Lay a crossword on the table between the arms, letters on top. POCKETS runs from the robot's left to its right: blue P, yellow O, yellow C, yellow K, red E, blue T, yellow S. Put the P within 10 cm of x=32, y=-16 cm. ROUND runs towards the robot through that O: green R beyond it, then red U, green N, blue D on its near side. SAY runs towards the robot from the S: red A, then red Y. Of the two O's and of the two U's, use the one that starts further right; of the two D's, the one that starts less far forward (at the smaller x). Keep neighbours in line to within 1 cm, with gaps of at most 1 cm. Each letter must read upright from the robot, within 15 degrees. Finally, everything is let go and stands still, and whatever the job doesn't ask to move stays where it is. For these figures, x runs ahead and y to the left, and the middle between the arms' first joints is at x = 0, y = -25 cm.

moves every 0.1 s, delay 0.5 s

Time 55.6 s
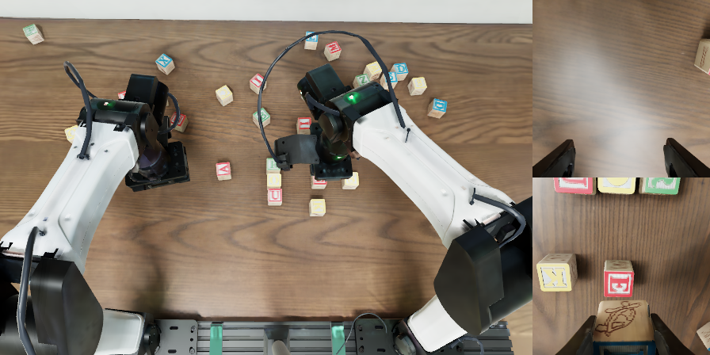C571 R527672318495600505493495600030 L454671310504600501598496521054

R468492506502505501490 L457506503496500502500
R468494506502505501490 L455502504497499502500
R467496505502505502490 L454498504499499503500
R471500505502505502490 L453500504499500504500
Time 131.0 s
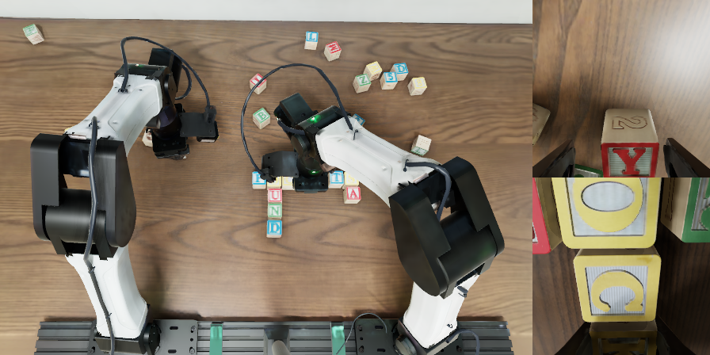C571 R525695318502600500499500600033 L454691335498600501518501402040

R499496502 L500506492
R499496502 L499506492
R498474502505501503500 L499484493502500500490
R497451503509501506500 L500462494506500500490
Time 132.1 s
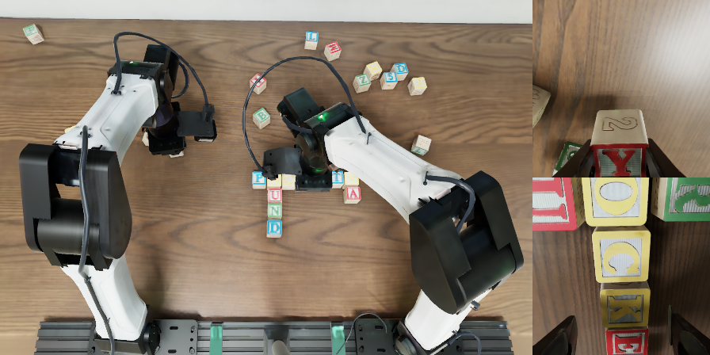C571 R526682317498600506501494600054 L454681333498600503519504402029

R535490492502519501512 L541477489505480495490
R534489495504519502500 L541481485504480495490
R533488497505518503500 L538486480501479496490
R532488500506518503500 L536493475498479496490
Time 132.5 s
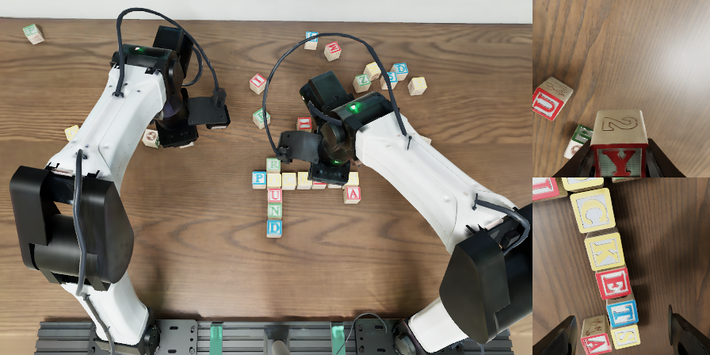C571 R533674318497599511519490598068 L464671332499600507529507405029

R531488500506518503500 L538491478499478495490
R531489497506518503500 L541486482501478494490
R531489496505518504500 L542482486503479494490
R532489496505518504500 L542487487502479495490
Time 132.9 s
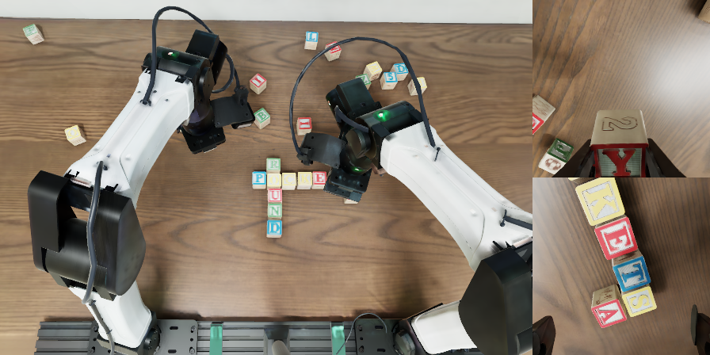C571 R544674315499599510534491593080 L477669329500600508544507410029

R532489497505518504500 L542493487500478496490
R530490496505518504500 L541500487498478497490
R530490496505518504500 L541502485497478497490
R530490496505518504500 L542500484497478497490
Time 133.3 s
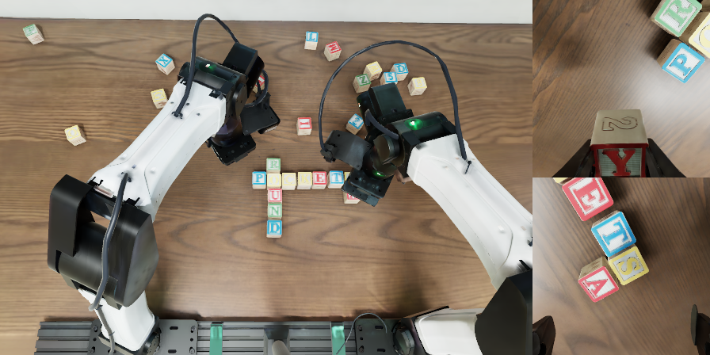C571 R554673313500599514549488586080 L489669323501600506558505419029

R529490496505517504500 L541495485498478496490
R529490496506517504500 L543493486499478496490
R529490495506517505500 L543493485499478496490
R528491495506516505500 L541495485499479497490
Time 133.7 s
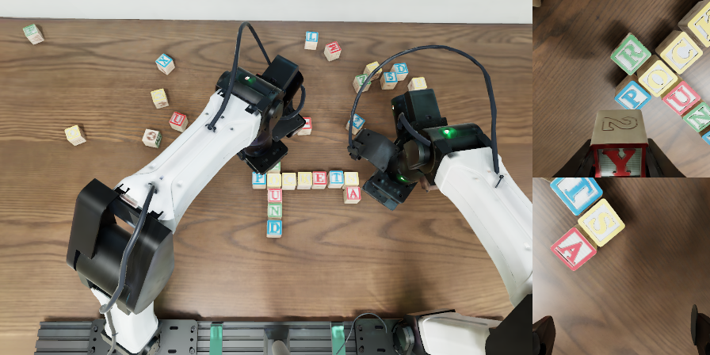C571 R565673312501599516563487577080 L502670319501600505571503430029

R528491496506516505500 L541495484499478497490
R528491495505517505500 L541495484498478497490
R527491496505516505500 L540494485499479497490
R529485500508516505500 L541495484499478497490
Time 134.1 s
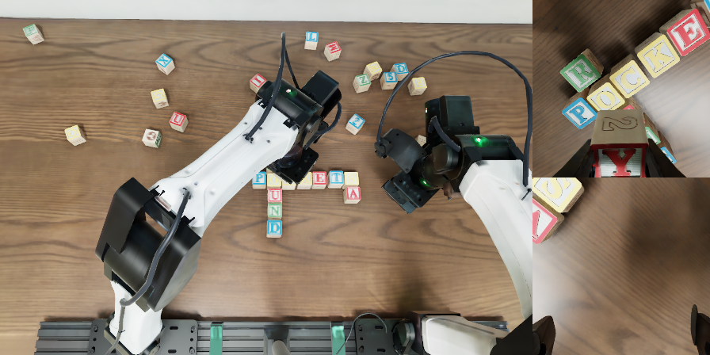C571 R575672310503598518575486565080 L516670314503600504583500444029

R531479504510516504500 L542495483498478497490
R530476507512516504500 L540496484498479497490
R532477505511516504500 L539500483498480497490
R536477502511518504500 L538503481498480497490
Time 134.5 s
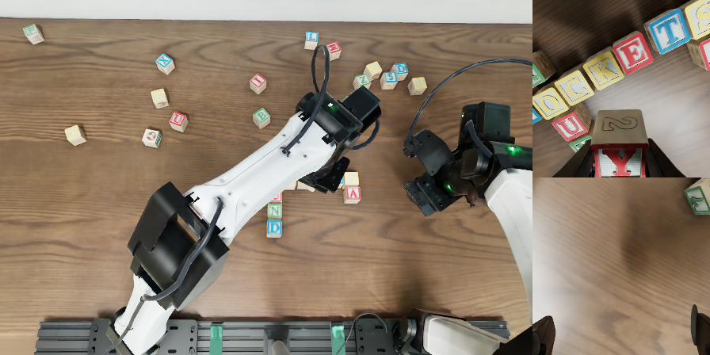C571 R586672308504598520584486552080 L529670309504600503591498459029

R539478500511519503500 L538506479498481497490
R523490500506512503500 L530508485499483497490
R507500502502506504500 L521508492500485497490
R497507502499502504500 L514506498500487497490
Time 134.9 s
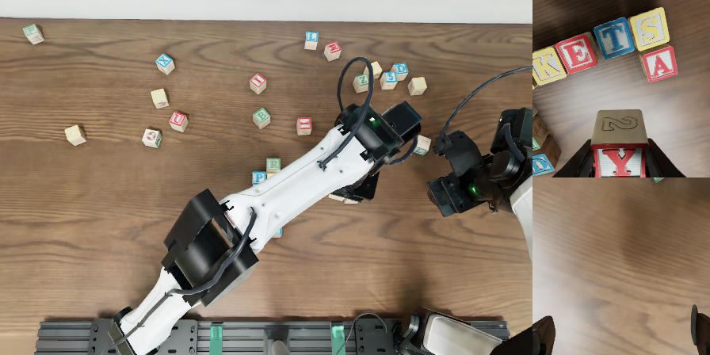C571 R596671306505597523592487537080 L542670305505600502597496475029

R497505502499502504500 L510502501501490497490
R498501502501512505500 L504505501500493499490
R498498502503519506500 L500508502500495500490
R498497502503523507500 L497511502499496502490
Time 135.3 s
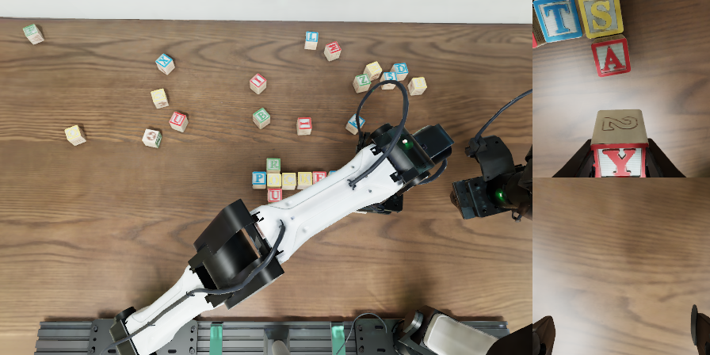C571 R604670304506597524596488525080 L552674299506600501599494489029

R498497502503522507500 L493513501498496503490
R498497502503521507500 L492514502498496503490
R498497502503520507500 L491514502498496503490
R498497502503520506500 L492513502499496503490
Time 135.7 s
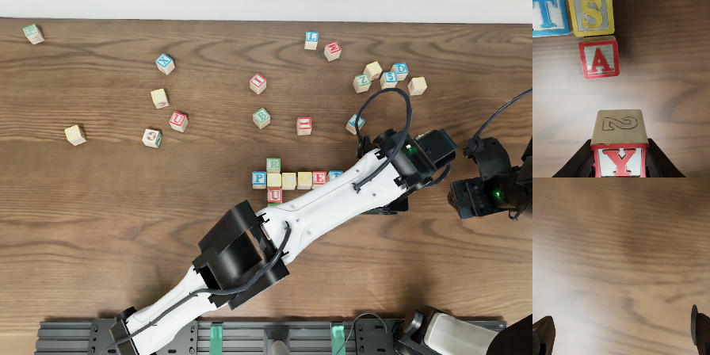C571 R604673304505598522598491519080 L554675300509600503600491496029

R498497502503519506500 L492513502498497503490
R498497501503514505500 L494510501499497503490
R498497502502510504500 L495508501499497502490
R498497502502506503500 L496506500499498502490
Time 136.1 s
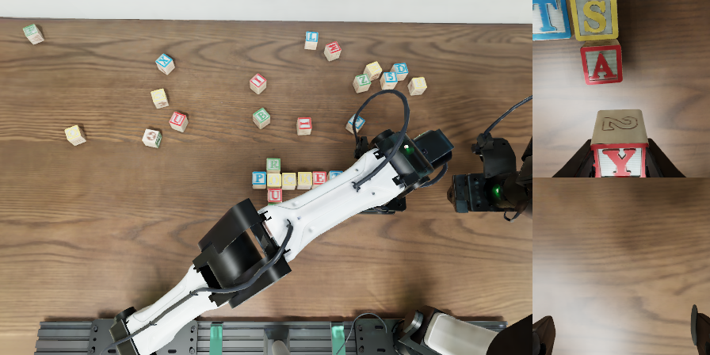C571 R604673304505597522600495500080 L553678301507600502600493497029

R498496502502504502500 L496506499499498502490
R498496502502503502500 L497505500
R498496502502503502500 L497505500
R498496502502503502500 L497505500
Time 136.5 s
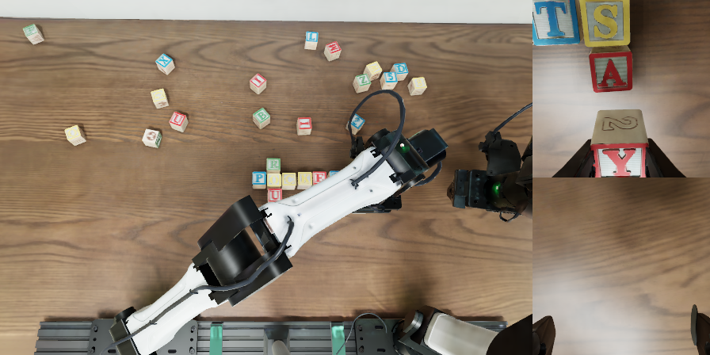C571 R604673304505598522599498486080 L552679301506600501600494498029

R498496502502502502500 L497503500
R498496502502502502500 L497503500
R498496502502502502500 L497502500
R498496502502502502500 L497502500
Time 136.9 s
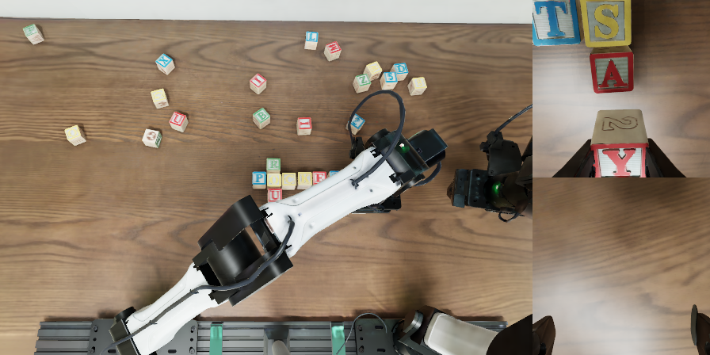C571 R604673304505598522599499485080 L552680301506600501600494498029

R498496502502502502500 L497502500
R498496502502502502500 L497502500
R498496502502502502500 L497502500
R499496501 L497502500
R500496501 L497502500
R500496501 L497502500
R501496501 L497502500
R501497501 L497502500
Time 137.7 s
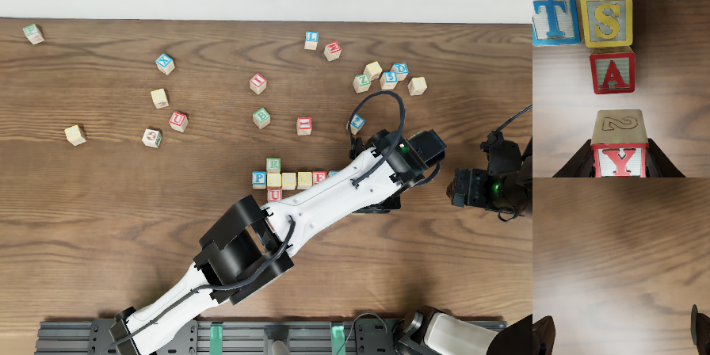C571 R604673304504597522599500484080 L552680301506600501600494498029

R501497501 L497502500
R501496501 L497502500
R501497501 L497502499
R501497500 L498502499
R501497500 L498502499
R501497500 L498502499
R501497501 L496510500500499503490
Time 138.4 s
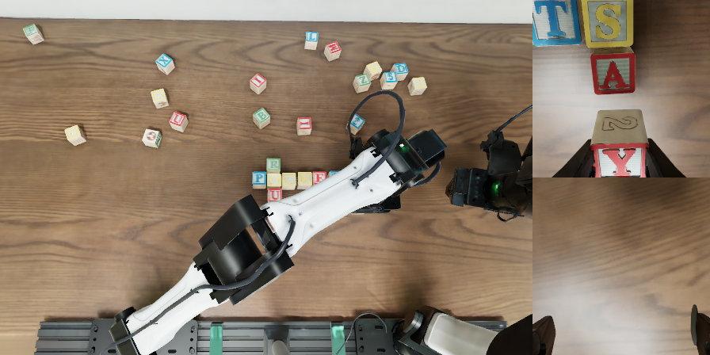C571 R604673304503597523599501483080 L551680301506600501600494499029

R501496501 L494519502500499505490
R501497501 L496524502500499505490
R501497501 L499526504500499504490
R501497501 L499520504501499503490
R501497501 L498514503501499503490
R501497501 L497511503501499503490
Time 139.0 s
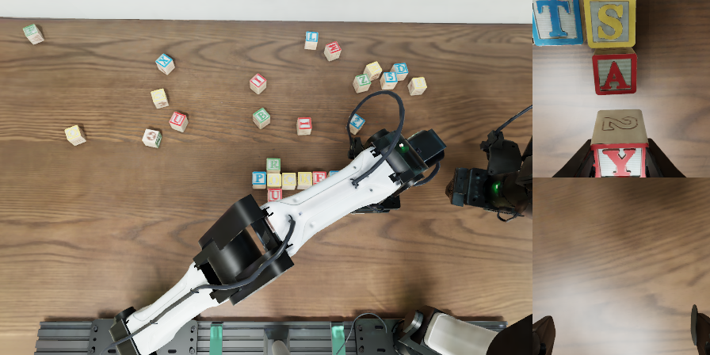C571 R604673304503597523599501483080 L551681301505600500600495500029

R501497501 L497511503501499503490
R501497501 L497511502501500503490
R501497501 L497510502501500503490
R500497501 L497511502501500503490
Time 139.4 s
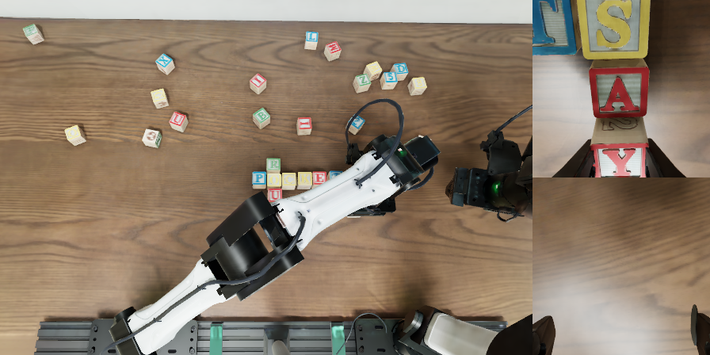C571 R604673304503597523599501483080 L551688301502600498600498500029

R500497501 L496513502501500504490
R501497501 L498505503502500502514
R501497501 L499498504503500500512
R501497501 L499498504503500501522
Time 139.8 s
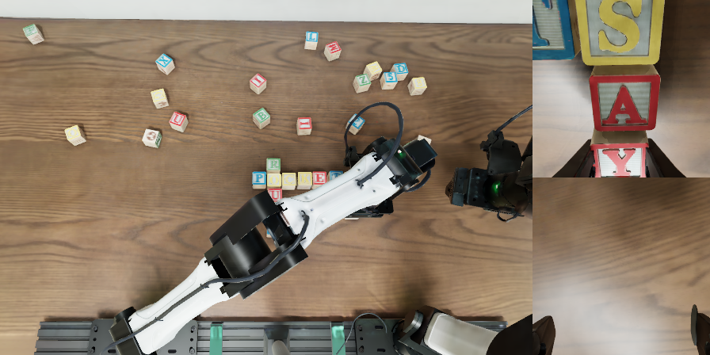C571 R603673304503597523599501483080 L551691301500600497600500501029

R500497501 L499498504503500501514
R500497501 L499498503503500501507
R501497501 L499498503
R501497501 L499498503
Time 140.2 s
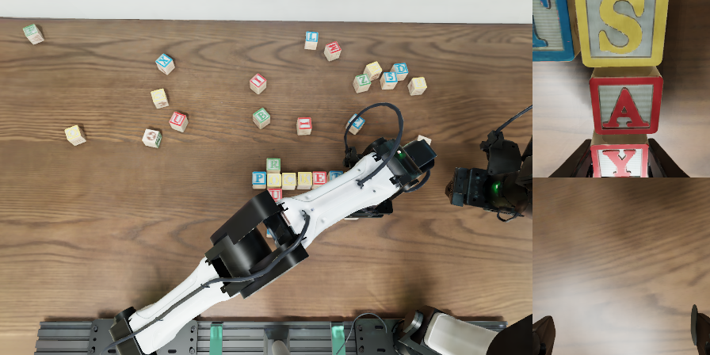C571 R603673304503597523599501483080 L551692301500600497600501501040

R500497501 L499498503
R500497501 L501473503504500496500
R501497502 L503448502505500492500
R501497501 L496435502507501492500
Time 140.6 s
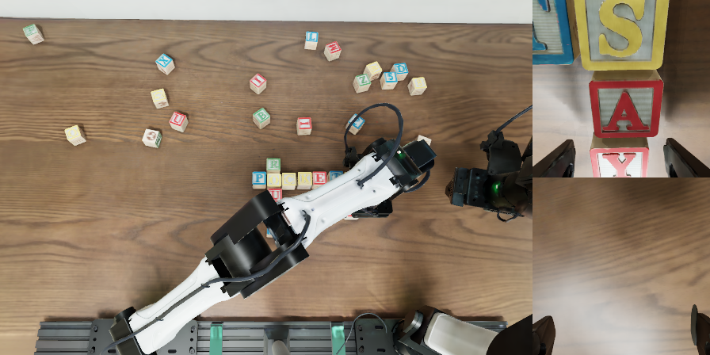C571 R603673304503597523599501483080 L550692301499600497600501501054

R501497502 L490425504508501491500
R501497502 L477439506509502492500
R501497502 L464459505508502496500
R501497502 L461476505506503498500
R501497502 L460484504506504499527
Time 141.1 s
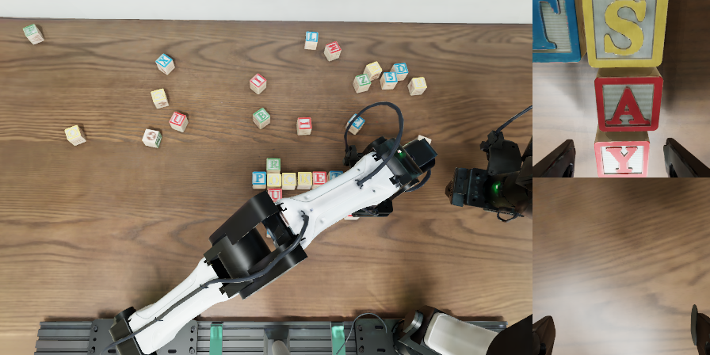C571 R603673304502597523599501483080 L550686301501600499600499501054

R501497502 L459486502506505499527
R501497502 L457485501506505499513
R500498501 L457485502506505499500
L457486503506505499500
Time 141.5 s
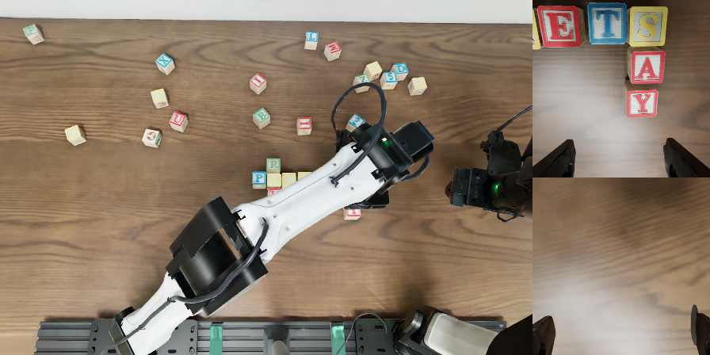C571 R603673304502597523599501483080 L540672302506600505600494502054

L457488502506505500500
L457489502506506500500
L458489502506506500500
L458490502506506500500
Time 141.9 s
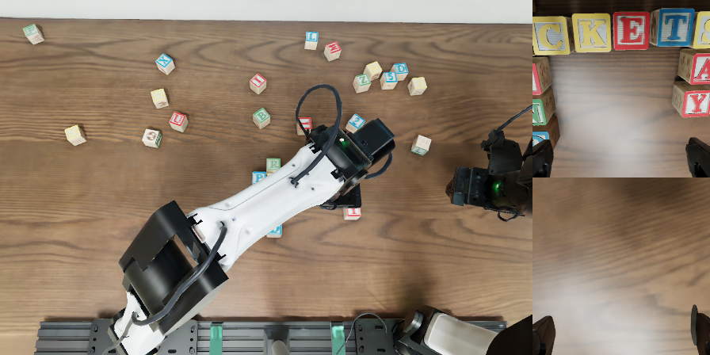C571 R604672304503597523599501483080 L526672302505600508600495500080

L458490502507506500500
L457491501506506500500
L457491501506506500500
L458492501506507501500
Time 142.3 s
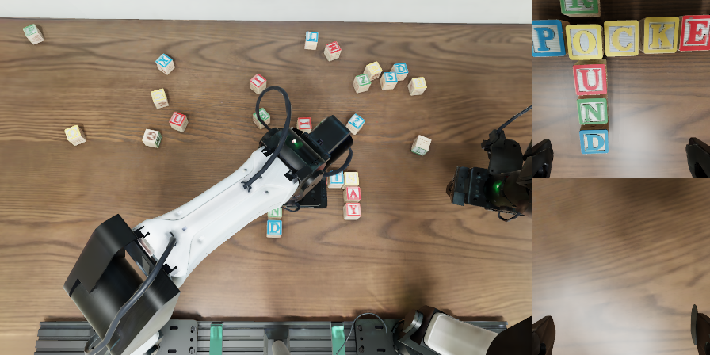C571 R604672304503597523599501483080 L511671303504599511600496499080

L458493501506507501500
L459493501506507501500
L458493501506507501500
L459494500506508501500
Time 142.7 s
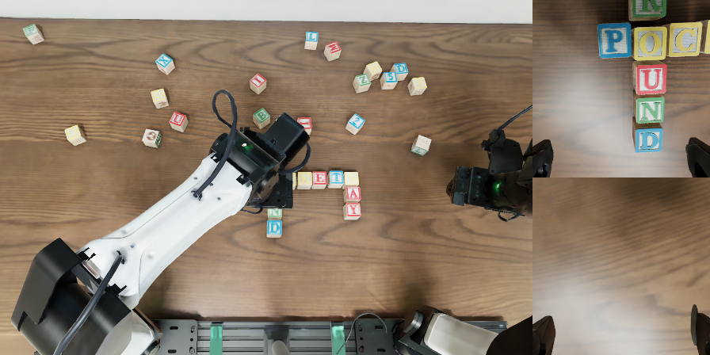C571 R604672304503597523599501483080 L496670303504599514600496498080

L462494500505508500500
L462494499505509500500
L463493500506509500500
L463493499506509500500
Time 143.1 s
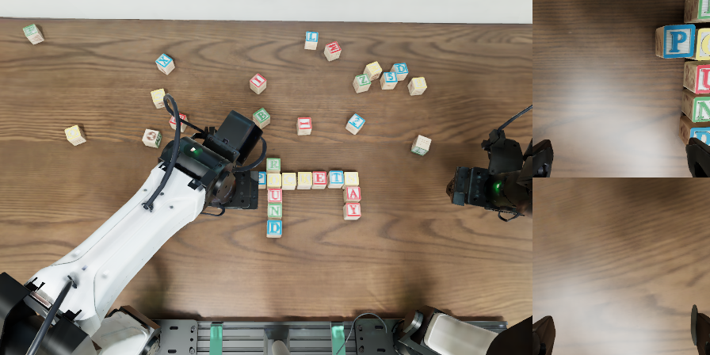C571 R604672304503597523599501483080 L481670303503598517600497497080

L465494499505509500500
L469496499505509500500
L475496500504510500500
L481496499504509500500
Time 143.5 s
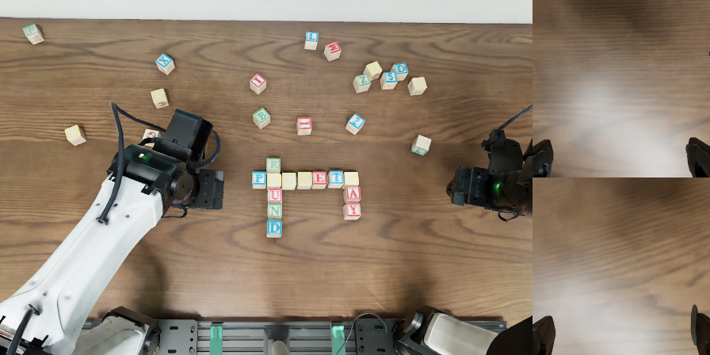C571 R604672304503597523599501483080 L466669303501598521600500496080

L488496500504509500500
L492498499503508499500
L494500500501507499500
L495501500501506498500
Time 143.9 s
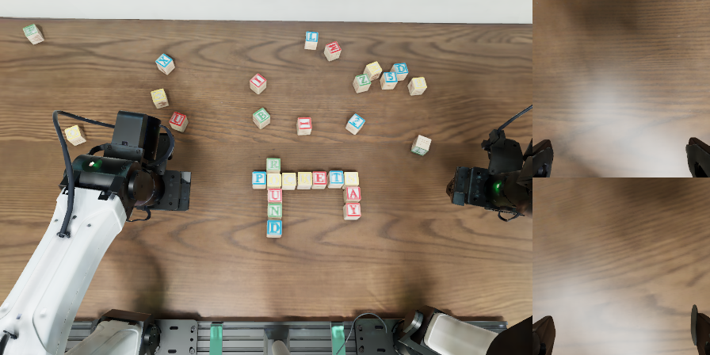C571 R604672304503597523599501483080 L453669303500597524600501494080

L496502500500505498500
L497504500500505498500
L498505500499504498500
L498505500499504498500
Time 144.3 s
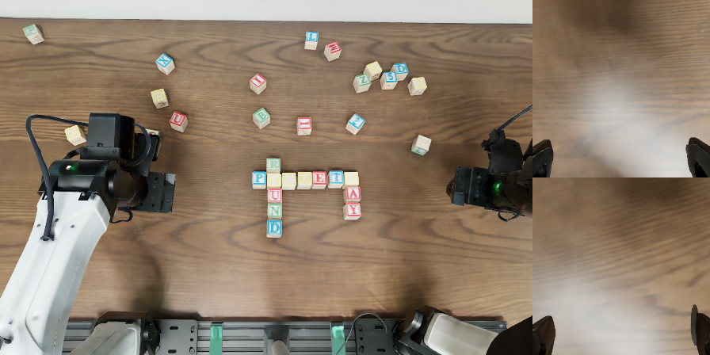C571 R604672304503597523599501483080 L447669303500597524600503491080

L499504500500504498500
L502502500501504498500
L504500500501504498500
L504500500501503498500
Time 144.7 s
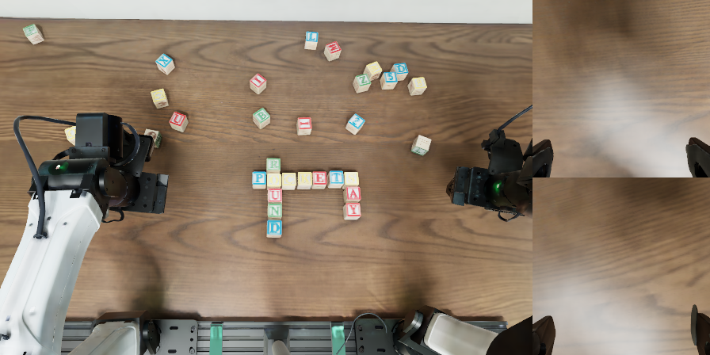C571 R604672304503597523599501483080 L445670303500597523599502489080

L504500500501503498500
L504500500501503498500
L504500500501503498500
L504500500501503498500
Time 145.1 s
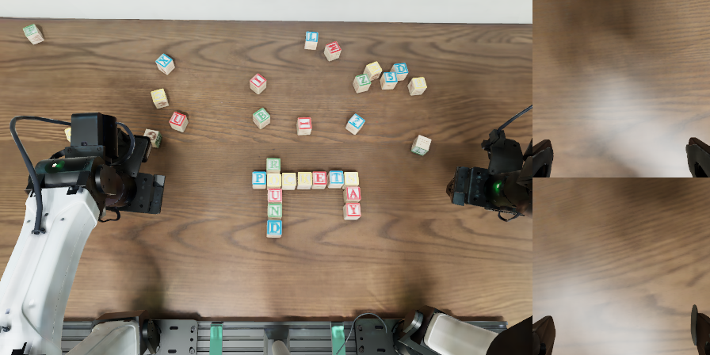C571 R604672304503597523599501483080 L443671303500597522599502489080

L504500500501503498500
L504500500
L503499501
L501499501
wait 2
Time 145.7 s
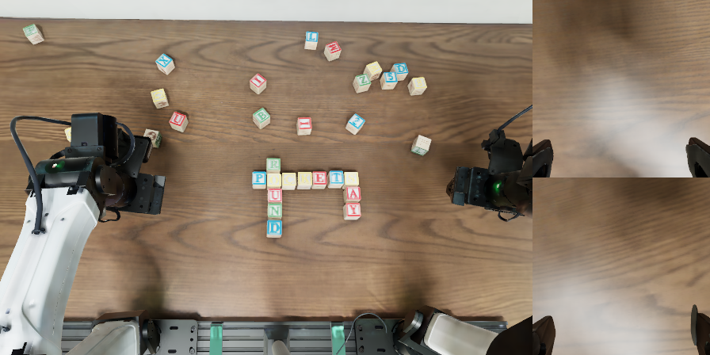C571 R604672304503597523599501483080 L444671303501598522599502487080

hold
hold
hold
hold
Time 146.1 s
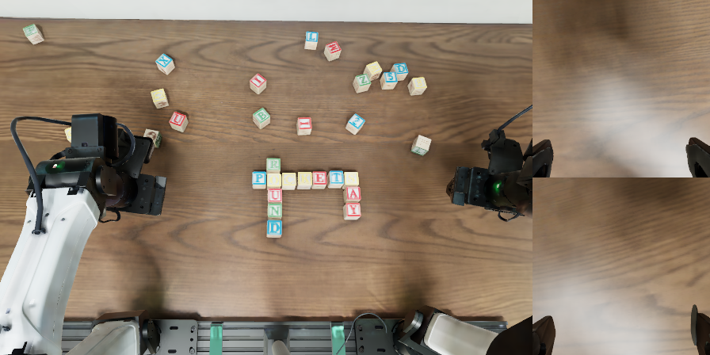C571 R604672304503597523599501483080 L444671303502597522599501486080

hold
hold
hold
hold
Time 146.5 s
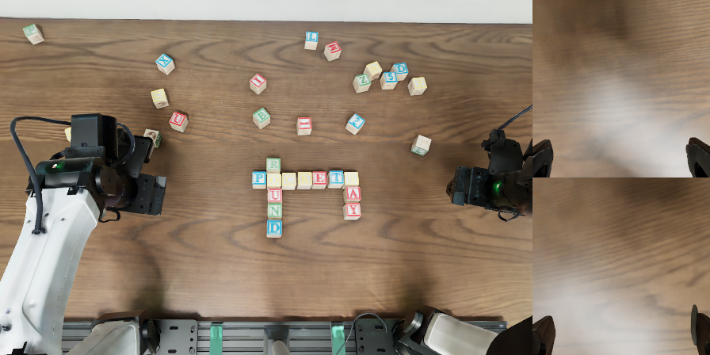C571 R604672304503597523599501483080 L444671303503597523599501486080

hold
hold
hold
hold
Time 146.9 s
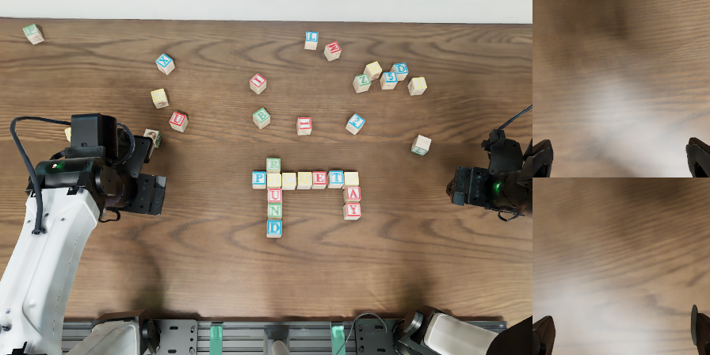C571 R604672304503597523599501483080 L444671303503597523599501486080

hold
hold
hold
hold
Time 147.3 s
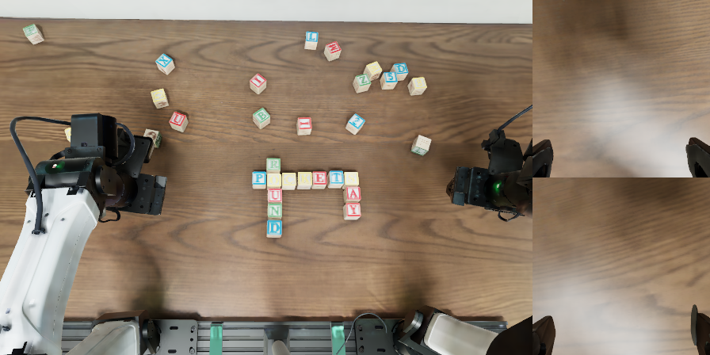C571 R604672304503597523599501483080 L444671303503597523599501486080

done
